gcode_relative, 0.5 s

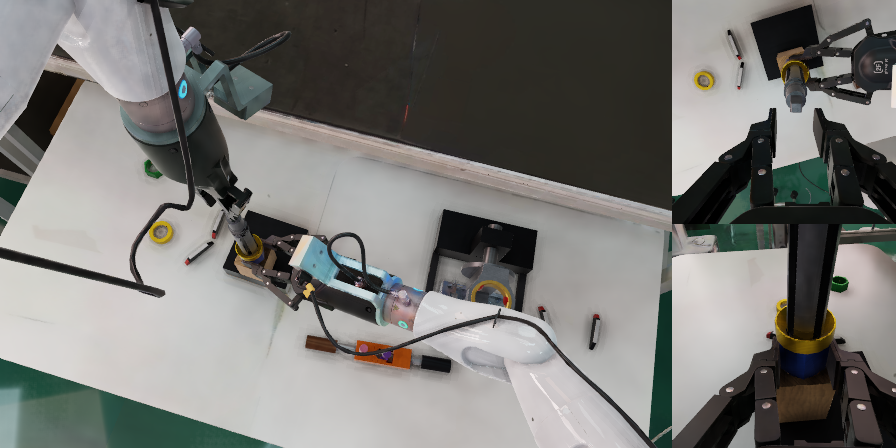R 455 179 121, 23 91 -35, 97 -23 2, 35. L 457 194 309, 4 -1 -100, -39 -92 -1, 30. Camera 232 5 931, 34 7 -94, 20 -98 0

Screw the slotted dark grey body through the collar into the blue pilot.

T1 G91 G1 X0.0 Y0.0 Z0.0 A0.0 B0.0 C0.0 S0.0
T2 G91 G1 X0.5 Y0.0 Z-0.1 A-0.1 B-0.1 C-0.1 S29.6
